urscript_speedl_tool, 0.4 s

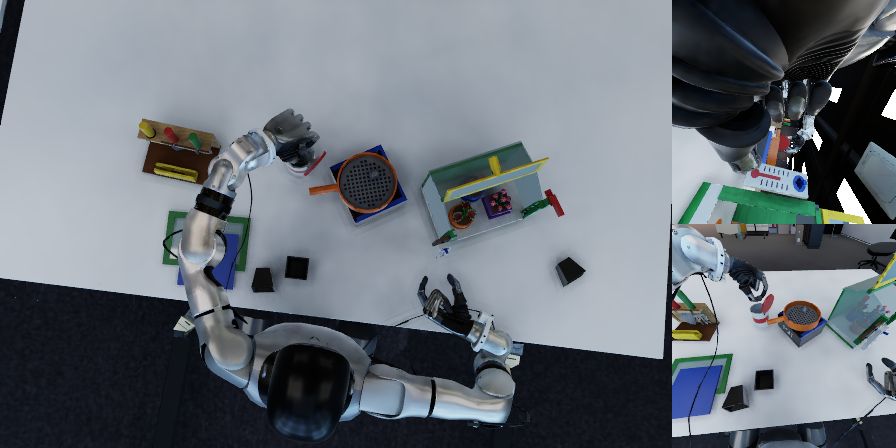R 198 1399 97, -10 -7 99, 99 -3 10, 38, tips -13 -71 135, -14 -122 132, 0 -81 80, 14 -82 76, 29 -85 72. L -63 1348 341, 19 97 -18, 68 1 74, 18, tips -5 76 132, -9 108 130, -1 80 80, 14 84 74, 31 84 74. Camera 1461, 0 99 15, 100 0 0

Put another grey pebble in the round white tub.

speedl(in_tool([0.000, 0.000, 0.000, 0.00, 0.00, 0.00]), a=5) # right
rq_move(143) # right
set_thumb([0.000, 0.000, 0.000]) # right
set_index([0.000, 0.000, 0.000]) # right
set_middle([0.000, 0.000, 0.000]) # right
set_ring([0.000, 0.000, 0.000]) # right
set_little([0.000, 0.000, 0.000]) # right
speedl(in_tool([0.023, -0.004, 0.060, 0.01, -0.01, -0.04]), a=5) # left
rq_move(255) # left
set_thumb([0.000, 0.000, 0.000]) # left
set_index([0.000, 0.000, 0.000]) # left
set_middle([0.000, 0.000, 0.000]) # left
set_ring([0.000, 0.000, 0.000]) # left
set_little([0.000, 0.000, 0.000]) # left
